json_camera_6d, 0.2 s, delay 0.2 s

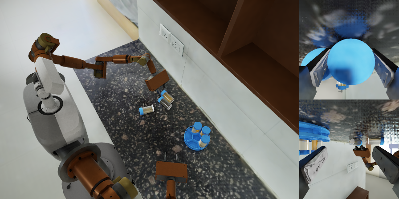R 119 307 1117, 9 -55 83, -99 -8 6, 58. L 95 -43 1413, 40 82 41, 76 -55 36, 47. Camera 1185, 0 -55 -84
{"right": {"position": [0.119, 0.307, 1.117], "rotation": [-0.038, 0.832, 0.553, -0.995, -0.084, 0.057], "gripper": 0.058}, "left": {"position": [0.095, -0.043, 1.413], "rotation": [-0.521, -0.164, 0.838, 0.755, -0.546, 0.362], "gripper": 0.047}}

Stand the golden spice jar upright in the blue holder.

{"right": {"position": [0.119, 0.307, 1.117], "rotation": [-0.038, 0.832, 0.553, -0.995, -0.083, 0.057], "gripper": 0.057}, "left": {"position": [0.095, -0.043, 1.413], "rotation": [-0.521, -0.164, 0.837, 0.756, -0.545, 0.363], "gripper": 0.001}}
